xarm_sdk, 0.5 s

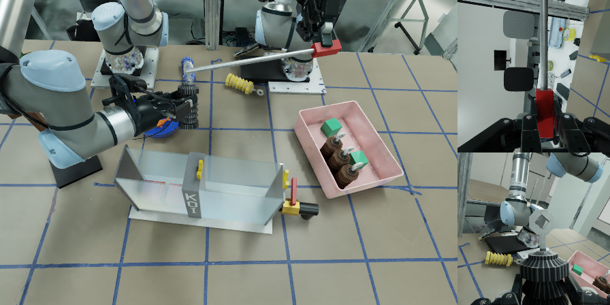R 432 -61 308, -68 69 -26, 60 72 35, 52. L 459 215 494, 94 10 -34, -33 -11 -94, 20. Camera 874 6 796, -50 7 -87, 2 100 7
right.set_servo_cartesian([432.1, -60.8, 308.1, 127.0, -64.1, -169.4])
right.set_gripper_position(502)
left.set_servo_cartesian([459.0, 214.5, 494.3, -109.8, -3.9, -82.4])
left.set_gripper_position(198)

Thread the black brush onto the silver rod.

right.set_servo_cartesian([511.2, -68.6, 403.4, 54.3, -80.9, -120.2])
right.set_gripper_position(117)
left.set_servo_cartesian([459.0, 214.5, 494.2, -109.7, -3.9, -82.4])
left.set_gripper_position(5)
